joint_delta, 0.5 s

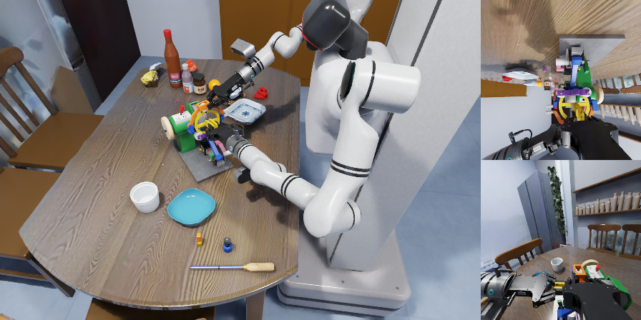R joints 7 79 -125 -118 -148 -18 202, 388 -87 230, 68 62 -39, 63 -76 -11, 24. L joints -6 -105 136 93 10 6 146, 364 -30 183, 63 -75 -19, 77 64 1, 18. Camera 158 725 807, 11 -70 -71, -99 -15 -1

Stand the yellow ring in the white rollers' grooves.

R468516481529481572476476 L500500500500500500500482
